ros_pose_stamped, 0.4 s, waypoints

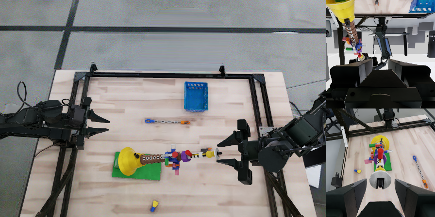R -119 -154 323, 5 80 -60, 99 -12 -9, 48. L -4 238 250, -1 -97 -24, 100 -1 0, 26. Camera -296 25 1045, 42 0 -91, 1 -100 0
right_pose: {position: {x: -0.1190, y: -0.1537, z: 0.3232}, orientation: {x: -0.682, y: -0.578, z: -0.308, w: 0.324}}
right_gripper: {position: 0.0476}
left_pose: {position: {x: -0.0039, y: 0.2380, z: 0.2497}, orientation: {x: 0.557, y: 0.554, z: -0.440, w: 0.434}}
left_gripper: {position: 0.0264}

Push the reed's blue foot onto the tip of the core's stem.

right_pose: {position: {x: -0.1188, y: -0.1603, z: 0.3276}, orientation: {x: -0.683, y: -0.577, z: -0.306, w: 0.326}}
right_gripper: {position: 0.0490}
left_gripper: {position: 0.0277}
